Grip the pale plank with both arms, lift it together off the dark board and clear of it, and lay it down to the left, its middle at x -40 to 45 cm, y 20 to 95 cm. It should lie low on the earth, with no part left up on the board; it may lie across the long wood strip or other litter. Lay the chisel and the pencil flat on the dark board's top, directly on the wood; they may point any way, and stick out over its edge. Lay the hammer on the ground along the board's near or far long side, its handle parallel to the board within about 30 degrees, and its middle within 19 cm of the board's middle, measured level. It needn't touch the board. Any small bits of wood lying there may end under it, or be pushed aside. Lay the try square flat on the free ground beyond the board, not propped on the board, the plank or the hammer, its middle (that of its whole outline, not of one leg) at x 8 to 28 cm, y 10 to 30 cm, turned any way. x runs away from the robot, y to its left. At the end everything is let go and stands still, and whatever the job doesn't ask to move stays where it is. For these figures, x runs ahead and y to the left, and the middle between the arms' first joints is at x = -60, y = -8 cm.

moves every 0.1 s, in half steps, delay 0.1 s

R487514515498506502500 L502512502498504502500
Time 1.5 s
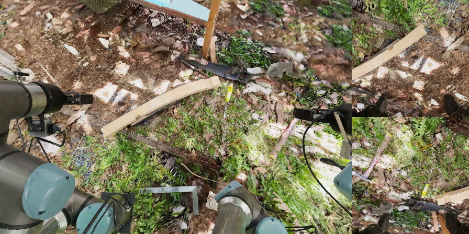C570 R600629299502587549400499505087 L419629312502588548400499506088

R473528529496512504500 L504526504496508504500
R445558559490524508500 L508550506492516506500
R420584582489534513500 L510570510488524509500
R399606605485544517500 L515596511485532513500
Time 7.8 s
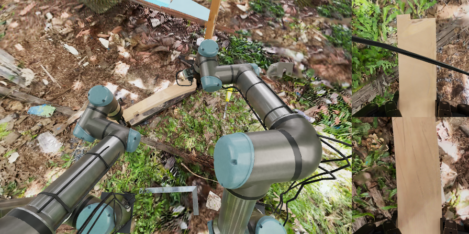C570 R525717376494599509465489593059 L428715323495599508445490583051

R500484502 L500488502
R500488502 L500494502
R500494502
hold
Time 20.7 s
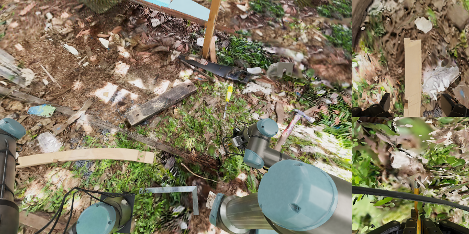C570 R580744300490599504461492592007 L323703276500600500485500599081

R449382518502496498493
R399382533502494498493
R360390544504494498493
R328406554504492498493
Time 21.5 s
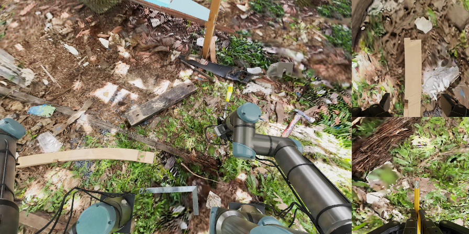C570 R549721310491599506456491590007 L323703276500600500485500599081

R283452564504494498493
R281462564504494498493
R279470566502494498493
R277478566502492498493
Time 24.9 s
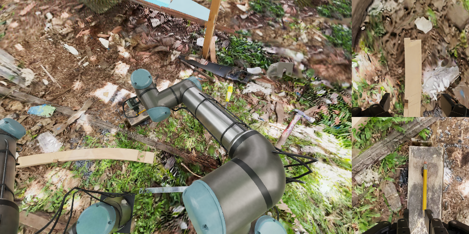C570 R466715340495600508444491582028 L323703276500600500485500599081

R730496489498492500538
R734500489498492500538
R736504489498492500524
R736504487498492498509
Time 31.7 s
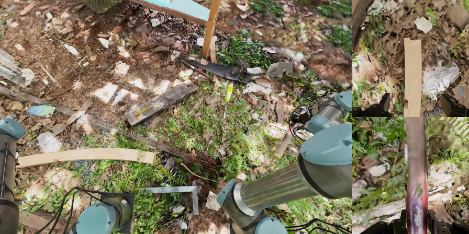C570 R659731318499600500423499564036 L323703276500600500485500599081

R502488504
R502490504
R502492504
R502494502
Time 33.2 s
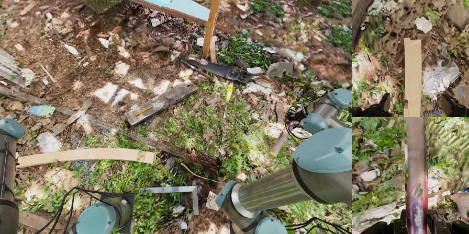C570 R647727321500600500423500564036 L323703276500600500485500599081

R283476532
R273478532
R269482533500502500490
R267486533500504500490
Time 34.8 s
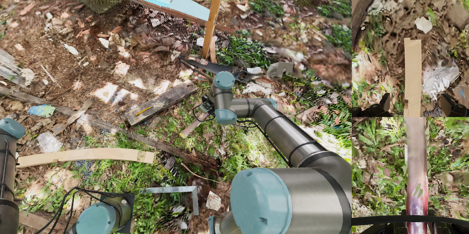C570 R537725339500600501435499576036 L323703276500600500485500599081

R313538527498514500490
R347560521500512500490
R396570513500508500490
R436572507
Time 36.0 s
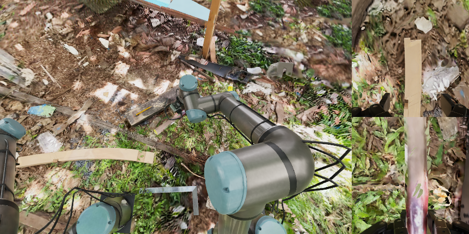C570 R511737343500600501441499580038 L323703276500600500485500599081

R500506498500500500515
R500504498
hold
hold
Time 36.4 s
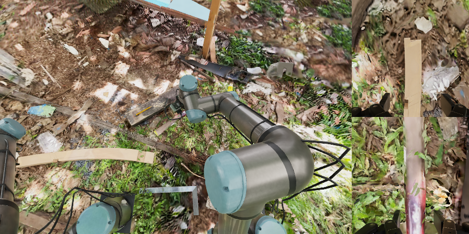C570 R511738343500600501441499580056 L323703276500600500485500599081

hold
R500478500500496500500
R500454500500490500500
R514412507500480500500
R529372519500470500500
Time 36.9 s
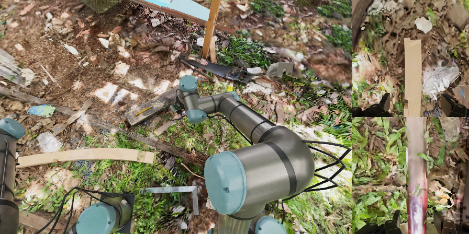C570 R511736342500600500439500579056 L323703276500600500485500599081

R574376541500462500500
R615390563500456500500
R650422581500454502500
R674450592500454502500
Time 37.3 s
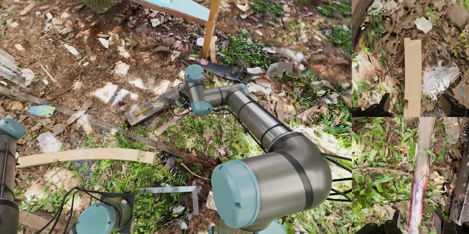C570 R520722347500600500427500568056 L323703276500600500485500599081

R689470599502456502500
R695482603502456500500
R699490603502456500500
R701494603500456500500
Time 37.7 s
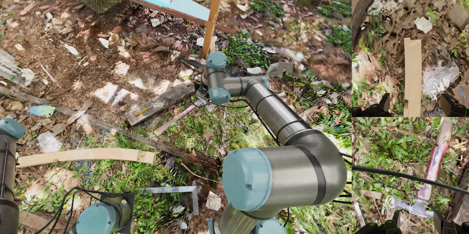C570 R543719359499600500415499553056 L323703276500600500485500599081

R695496599500458500500
R689496595500460500500
R666498584500466500500
R646498575500470500500
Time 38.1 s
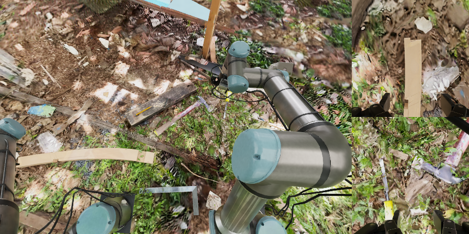C570 R563719370499600500408499539056 L323703276500600500485500599081

R615498559500476500500
R588498546500482500500
R557498529500488500500
R537498518500492500500
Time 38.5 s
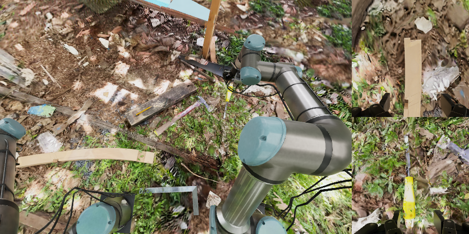C570 R579719378499600500404499529056 L323703276500600500485500599081

R521496511
R512496505
R506496504
R504498502
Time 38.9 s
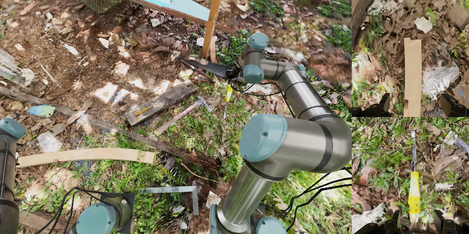C570 R581719379499600500404499527056 L323703276500600500485500599081

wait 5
R496516492
R493534484500502500500
R487566471
R482592459500504500500
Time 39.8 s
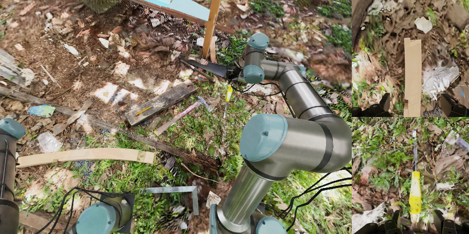C570 R581721378499600500404499527056 L323703276500600500485500599081

R482604461
R484608467
R489594476
R491580486
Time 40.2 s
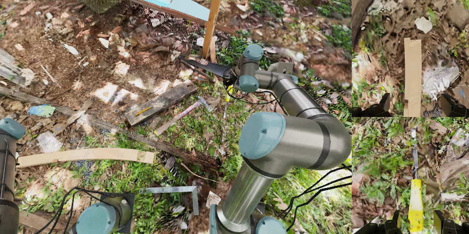C570 R579733374499600500404499528056 L323703276500600500485500599081

R494562492
R496550496
R496534496
R496522498
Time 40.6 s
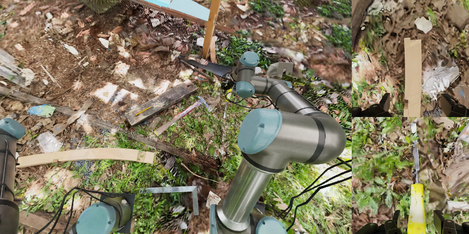C570 R579740373499600500404499528056 L323703276500600500485500599081

R498512498500502500460
R498506498500502500460
R498502498500500500460
hold
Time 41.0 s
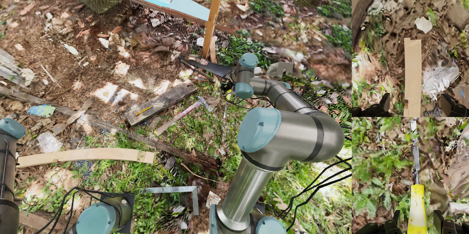C570 R579741373499600500404499529048 L323703276500600500485500599081

R498498498500500500460
R498496498500500500472
R498478500500500500472
R498462500500500500472
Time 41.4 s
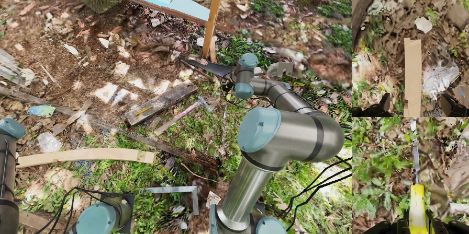C570 R579742373499600500404499529028 L323703276500600500485500599081

R498432500
R500406502
R500406504
R500414502
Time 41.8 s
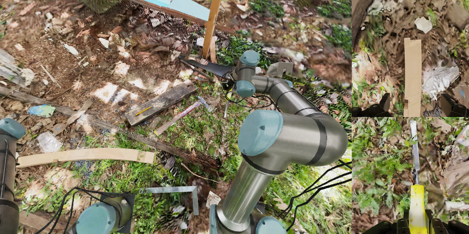C570 R579734373499600500404499529028 L323703276500600500485500599081

R500438502
R500458502
R500474502
R500482504
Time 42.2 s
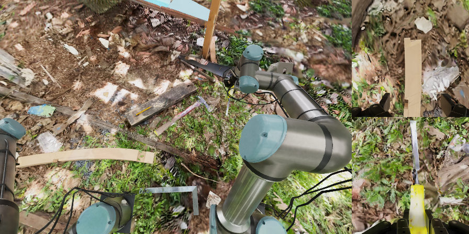C570 R579728373499600500404499529028 L323703276500600500485500599081

R500488504
R500494502
hold
hold
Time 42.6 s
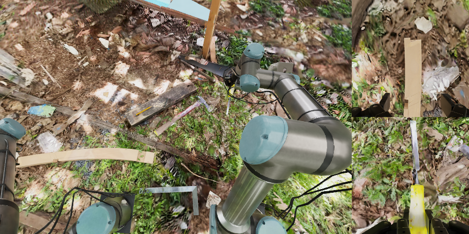C570 R579726373499600500404499529028 L323703276500600500485500599081

R500504500
R500504500
R500504500
R500504500
R500504498
R500504498
R500504498
R500504498
hold
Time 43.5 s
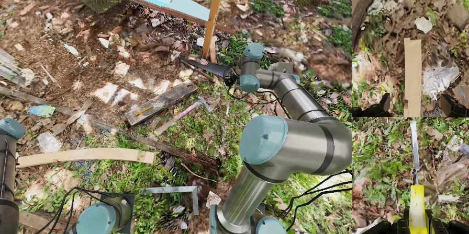C570 R579726373499600500404499529028 L323703276500600500485500599081

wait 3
R480488501500506500490
R458478502502512502490
R414460502502524502490
R378442504504534504490
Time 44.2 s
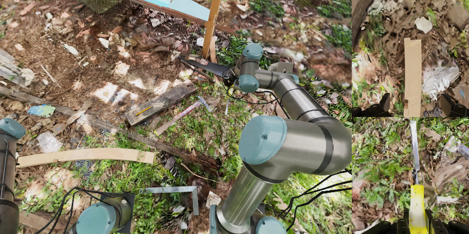C570 R577726373499600500405499531028 L323703276500600500485500599081

R342432503504544506490
R316430502506552506490
R298436503506558508490
R286444504506562508490
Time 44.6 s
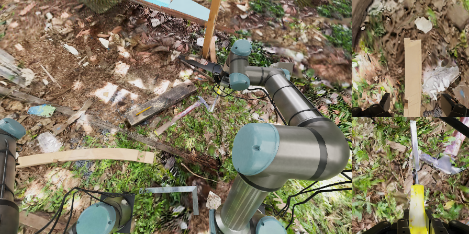C570 R556719373497600502413497549028 L323703276500600500485500599081

R280456502506562508490
R276468502506562508490
R282482502506562508490
R288496502506560508490
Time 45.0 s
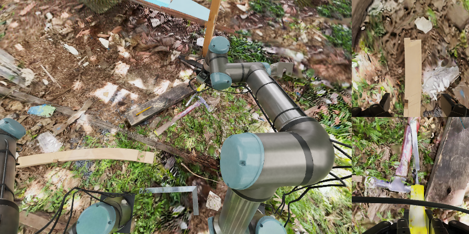C570 R533714373495600505426493567028 L323703276500600500485500599081

R326522502504548506490
R362548502504538504490
R408558500502524502490
R444562501502514502490
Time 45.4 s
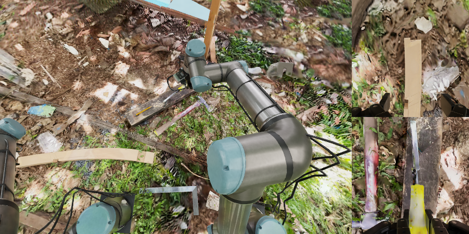C570 R510717374494599508444490582028 L323703276500600500485500599081

R470554501502508502490
R486546501
R494532500
R496520500
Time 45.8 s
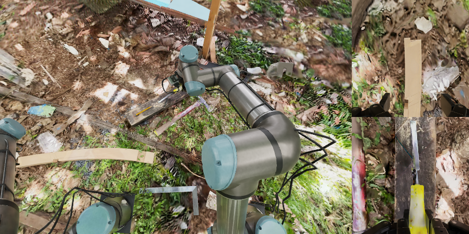C570 R506723374494599509447489584028 L323703276500600500485500599081

R498510500500500500522
R498504500500500500522
R498502500500500500522
R498500500500500500522
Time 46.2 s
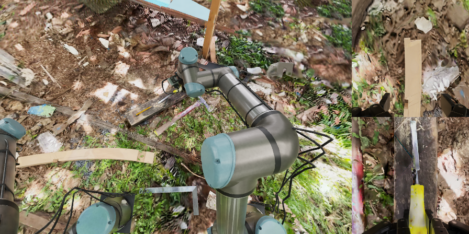C570 R506725374494599509447489584031 L323703276500600500485500599081

R500500500500500500516
hold
hold
R500476500500494498500
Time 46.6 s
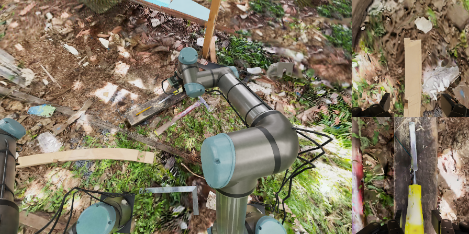C570 R506725374494599509447489584050 L323703276500600500485500599081

R500452498500488498500
R504424462498474496500
R509398428500462496500
R516416375498456496500
R522444331498452496500
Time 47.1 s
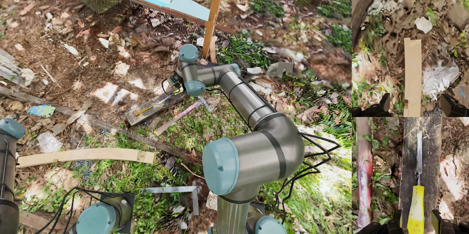C570 R506716368494600508437490577050 L323703276500600500485500599081

R527472301498450496484
R528492282498450496484
R530502274498450496484
R531508270498450496490
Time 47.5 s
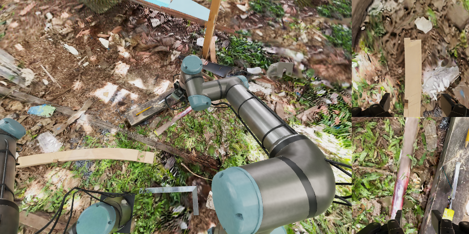C570 R509713348495600506424492565043 L323703276500600500485500599081

R531510268500450496500
R531510268500450496500
R531512268500450496500
R531512268498450496500
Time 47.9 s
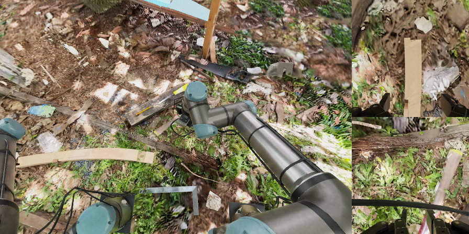C570 R513714320495600504412494548034 L323703276500600500485500599081

R531512268498450496500
R531512268498450496500
R531514268498450496500
R531514270498450496500
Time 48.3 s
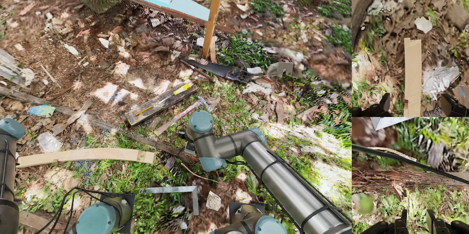C570 R517716292496600502404496529034 L323703276500600500485500599081

R532514276498450496500
R530514282498452496500
R527514307500458496500
R524512329500462496500
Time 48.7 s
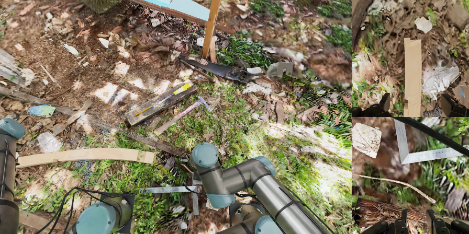C570 R521717262498600500400498506034 L323703276500600500485500599081

R520510367500472496500
R515508397500478498500
R511506433500486498500
R508504460500490498500
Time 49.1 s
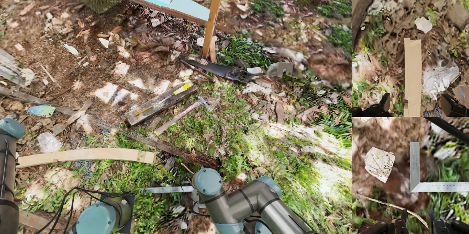C570 R523718247499600500400499496034 L323703276500600500485500599081

R505502478
R504500490
R502500494
hold
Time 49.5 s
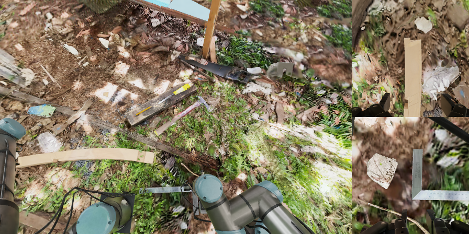C570 R523719244500600500400500493034 L323703276500600500485500599081

hold
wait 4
R497514486500502502500
R497526472500504502500
R494554446500506502500
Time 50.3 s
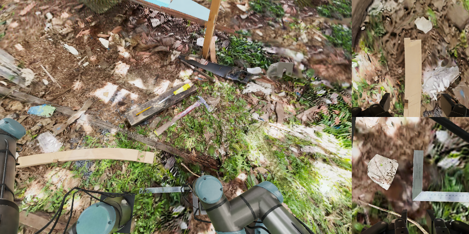C570 R523719243500600500400500492034 L323703276500600500485500599081

R491576424500508500500
R493596432500508500500
R495608444
R498600466
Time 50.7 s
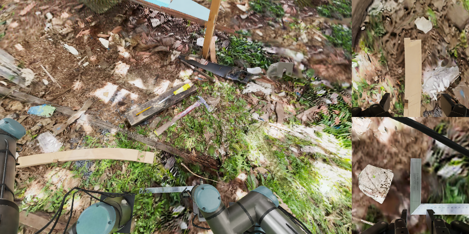C570 R522727236499600500400499495034 L323703276500600500485500599081

R499590480
R500568490
R500552494
R500538496
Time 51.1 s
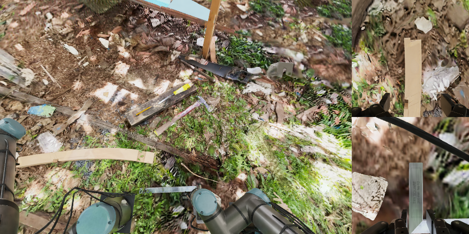C570 R522739233499600500400499496034 L323703276500600500485500599081

R500532498
R500522500
R500514500
R500506500500500500466
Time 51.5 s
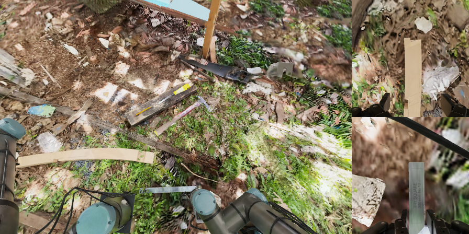C570 R522742232499600500400499496034 L323703276500600500485500599081

R500502500500500500466
R500498500500500500466
hold
R500480500500500500475
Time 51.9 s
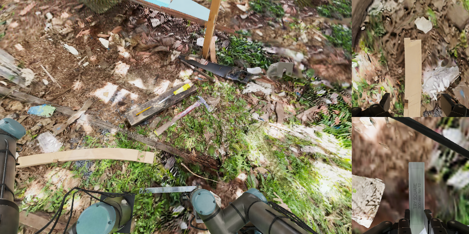C570 R522743232499600500400499496025 L323703276500600500485500599081

R500462502500500500475
R498434502500500500475
R498410502
R498410502
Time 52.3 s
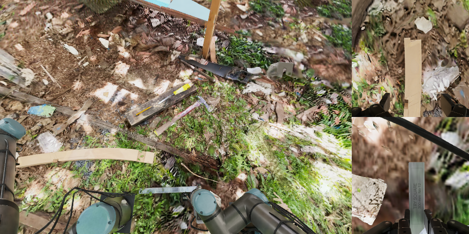C570 R522739232500600500400500496025 L323703276500600500485500599081

R500418502
R500442500
R500462500
R500478502
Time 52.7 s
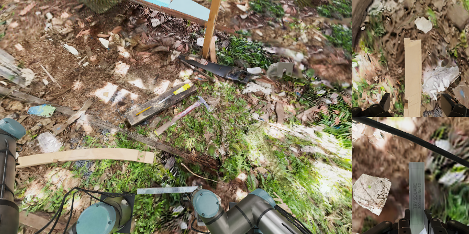C570 R522730232500600500400500496025 L323703276500600500485500599081

R498488502
R498494502
R498496502
hold
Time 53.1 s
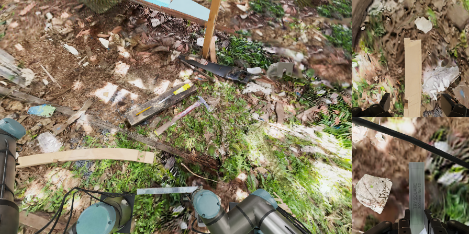C570 R522728232500600500400500496025 L323703276500600500485500599081

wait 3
R491488518500508500490
R482474537500514500490
R462452578500528500490
R443434613500542500490
